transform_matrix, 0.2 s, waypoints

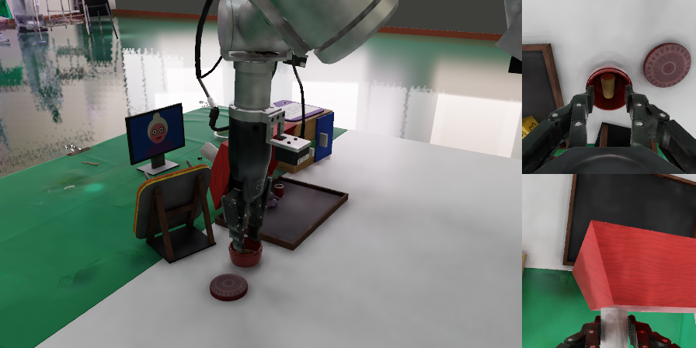R 515 -52 131, 7 26 -96, -12 96 25, 31. L 330 222 51, 7 0 -100, 2 100 0, 38. Camera -96 820 501, 50 -76 -40, -84 -55 0
right matrix: -0.991 -0.118 0.068 0.515 -0.096 0.960 0.263 -0.052 -0.096 0.254 -0.962 0.131; gripper: 0.031
left matrix: -0.998 0.023 0.067 0.330 0.023 1.000 0.002 0.222 -0.067 0.003 -0.998 0.051; gripper: 0.038

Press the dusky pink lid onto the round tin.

right matrix: -0.990 -0.117 0.075 0.515 -0.094 0.962 0.258 -0.052 -0.102 0.248 -0.963 0.132; gripper: 0.000
left matrix: -0.963 0.264 0.053 0.310 0.264 0.964 -0.015 0.303 -0.056 0.000 -0.998 0.048; gripper: 0.080
